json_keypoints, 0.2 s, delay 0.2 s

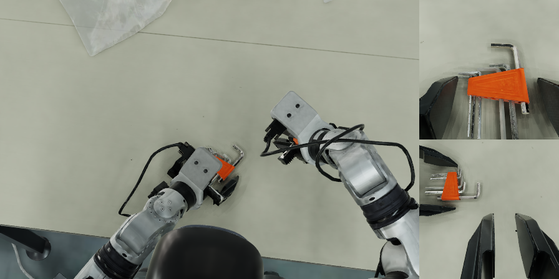R 326 -80 96, 31 52 -80, 85 -53 -2, 19. L 286 20 9, 70 -45 -55, -54 -84 0, 72. Camera -1 -10 1048, 31 5 -95, 15 -99 0
{"right": {"points": [288.9, -141.9, 191.7, 309.4, -69.2, 96.5, 342.3, -90.0, 95.6]}, "left": {"points": [201.9, 73.9, 74.3, 261.6, -19.1, 8.7, 311.3, 58.3, 8.8]}}

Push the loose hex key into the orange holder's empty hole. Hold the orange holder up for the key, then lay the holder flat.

{"right": {"points": [289.1, -142.3, 192.6, 309.7, -69.2, 97.6, 343.3, -90.6, 96.8]}, "left": {"points": [177.0, 89.7, 126.2, 236.9, -2.9, 60.3, 286.4, 74.7, 60.6]}}
